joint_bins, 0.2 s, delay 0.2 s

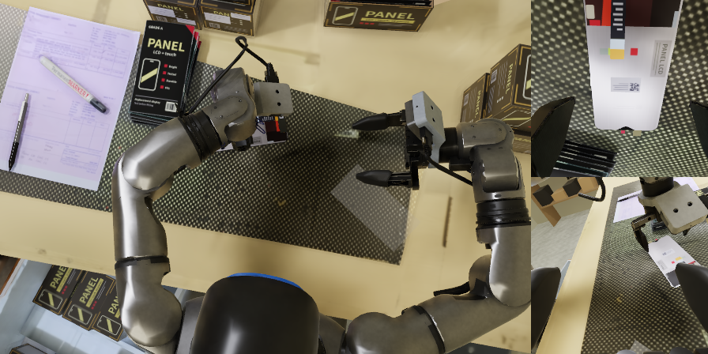R joints -73 -74 54 19 75 23 88, 273 -103 186, -15 97 -21, 92 6 -38, 82. L joints -95 35 -81 23 -17 67 -72, 325 86 53, -1 -1 -100, -96 -28 1, 82. Camera 99 9 922, 16 2 -99, 14 -99 0

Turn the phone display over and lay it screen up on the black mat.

128 128 128 128 128 128 128 255 135 122 129 138 129 122 133 255
